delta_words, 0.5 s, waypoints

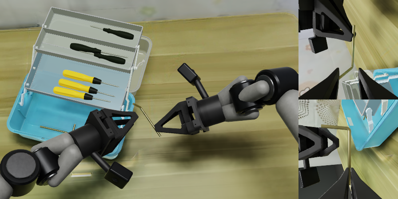R 24 741 246, -92 36 -19, 31 92 24, 3. L -39 720 254, 75 40 53, -35 91 -20, 27. Camera 879, 0 92 38, 100 0 0

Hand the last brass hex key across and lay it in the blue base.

R right 1 up 4 near 1 tipaway 0 close 3 L right 34 down 18 away 14 tipaway 0 open 1
